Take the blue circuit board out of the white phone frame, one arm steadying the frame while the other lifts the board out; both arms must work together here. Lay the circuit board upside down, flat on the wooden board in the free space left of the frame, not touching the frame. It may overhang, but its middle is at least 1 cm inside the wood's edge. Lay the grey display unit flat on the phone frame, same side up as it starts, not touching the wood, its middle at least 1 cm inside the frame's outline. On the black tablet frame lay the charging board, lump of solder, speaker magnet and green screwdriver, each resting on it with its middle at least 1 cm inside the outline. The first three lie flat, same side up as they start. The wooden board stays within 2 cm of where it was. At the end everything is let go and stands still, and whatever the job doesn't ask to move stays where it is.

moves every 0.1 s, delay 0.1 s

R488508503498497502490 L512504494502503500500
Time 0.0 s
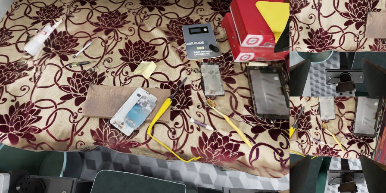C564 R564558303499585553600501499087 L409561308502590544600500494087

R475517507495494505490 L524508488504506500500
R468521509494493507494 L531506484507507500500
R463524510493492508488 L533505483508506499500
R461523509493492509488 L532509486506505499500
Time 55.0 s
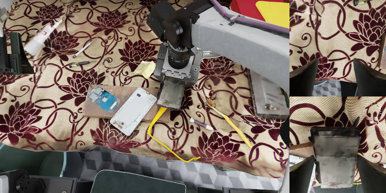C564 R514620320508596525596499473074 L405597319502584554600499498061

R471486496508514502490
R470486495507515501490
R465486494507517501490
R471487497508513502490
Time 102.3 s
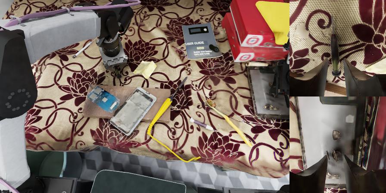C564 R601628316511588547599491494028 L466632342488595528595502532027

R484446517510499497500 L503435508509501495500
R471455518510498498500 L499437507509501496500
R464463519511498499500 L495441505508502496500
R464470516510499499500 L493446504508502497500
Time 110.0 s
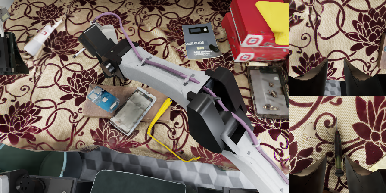C564 R463632342477573565594500533032 L406597319502584554600499497027

R504505498
R503505498
R503504499
hold
hold
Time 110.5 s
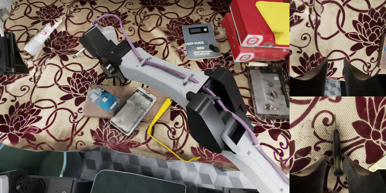C564 R464633342478574564594499533032 L406597319502584554600499497027

hold
hold
hold
R501499501500500500468
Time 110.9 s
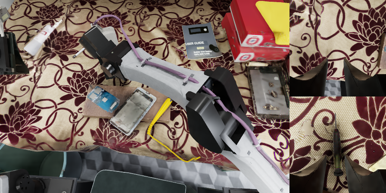C564 R464633342478574564594499534032 L406597319502584554600499497027

R501498501500501500467
R500499500500501500485
R500498500500501500487
R500498500500500500487
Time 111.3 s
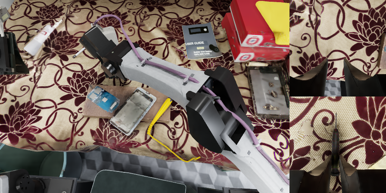C564 R464633342478574563594499534014 L406597319502584554600499497027

R500499500500500500487
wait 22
R497486503502500502490
R494472506503501504490
R494467506503500504490
R495467505503500503490
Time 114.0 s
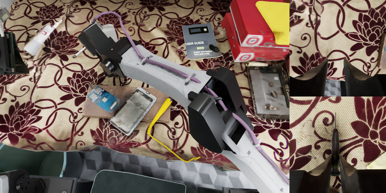C564 R463629342477573564594499534014 L406597319502584554600499497027

R510464498502501501490
R522455495502502501490
R536458492502504501490
R543458494503505502490
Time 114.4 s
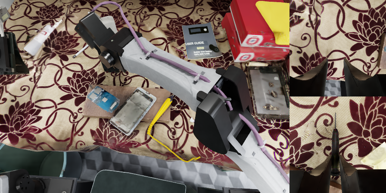C564 R466622341478574564594499534014 L406597319502584554600499497027

R544466495504505502490
R546482493502505500490
R546493490501504498490
R547496489501504498490
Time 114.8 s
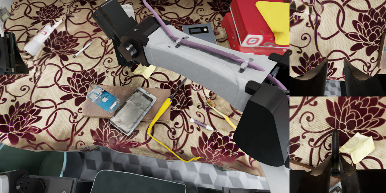C564 R478613340480572566596500529013 L406597319502584554600499497027

R547494490502504498490
R548490491503504499490
R547489491503504499490
R548491490502504498490
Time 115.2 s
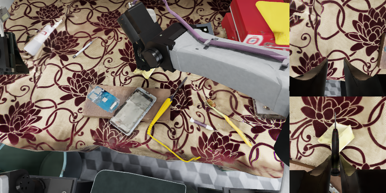C564 R495615337485573567597499523013 L406597319502584554600499497027

R547493490502503498490
R547495490502503498490
R547496489502503498490
R546496488502503498490
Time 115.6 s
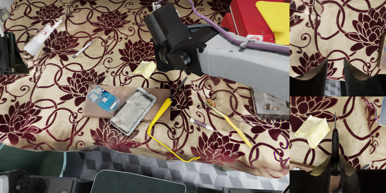C564 R510614335490572568598497518013 L406597319502584554600499497027

R545497488501502498490
R544497488501502498490
R544498488501502499490
R544498487501502499490
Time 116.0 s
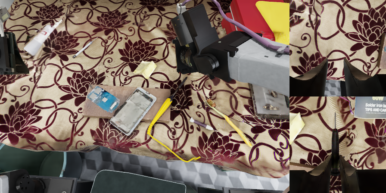C564 R525613333495572569599495513013 L406597319502584554600499497027

R544499486501501499490
R543499486501501498490
R542500486501501498490
R542501487501501498490
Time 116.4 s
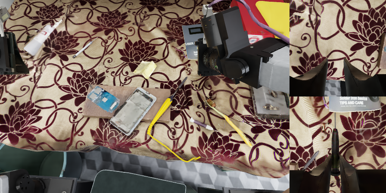C564 R540613331499572570600494507013 L406597319502584554600499497027

R542502487501501498490
R542502486500501498490
R541502486500500498490
R541502486500500498490
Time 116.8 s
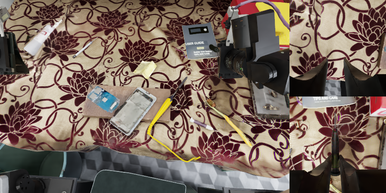C564 R555613329505571570600492502013 L406597319502584554600499497027

R540502486500500498490
R539504486500500498490
R539505486501500498490
R539506486500499498490
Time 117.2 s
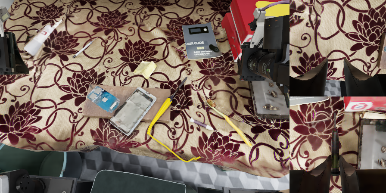C564 R568613326509571570599490497013 L406597319502584554600499497027

R537512486499499498490
R535516487499499498490
R527519487
R520523487497497499490
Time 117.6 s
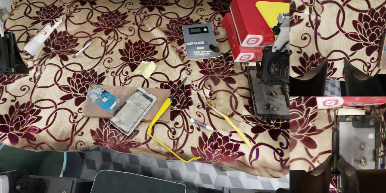C564 R585615324515570569599488491013 L406597319502584554600499497027

R514525489497497500490
R510528489496497500490
R508531489494498501490
R504529488494497501490
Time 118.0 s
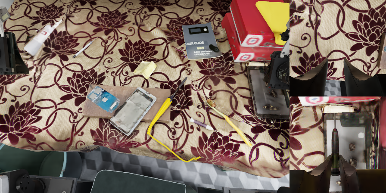C564 R591619323516570570599487491013 L406597319502584554600499497027

R501526490495497501490
R497523491496497501490
R496523492497498501490
R496521491497498501490
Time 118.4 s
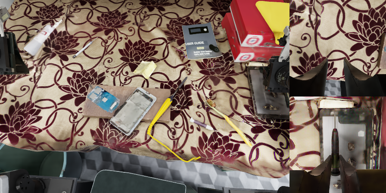C564 R593623322515571568599487491013 L406597319502584554600499497027

R496521491496498501490
R496521491496498501490
R496520491497498501490
R496519490497498501490
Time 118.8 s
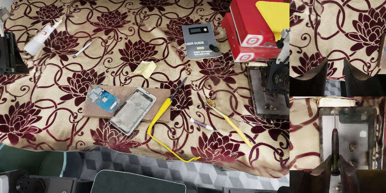C564 R593626322515571568599487491013 L406597319502584554600499497027

R496518491497498501490
R496516491496498501490
R496515491496498501490
R496514491497498501490
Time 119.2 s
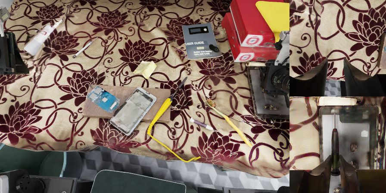C564 R593627322515571568599487492013 L406597319502584554600499497027

R496513491497498501490
R496513491497498501490
R497511492497498501490
R498506496
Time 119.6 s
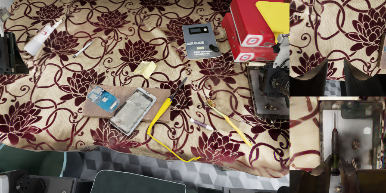C564 R592629321514573567599487493013 L406597319502584554600499497027

R499503498
hold
hold
hold
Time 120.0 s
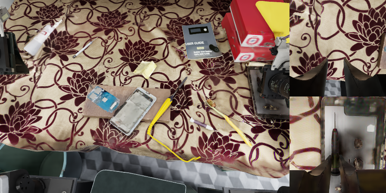C564 R592631320513574566599488494013 L406597319502584554600499497027

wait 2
R500501500
R500502500
R500502500
R500502500
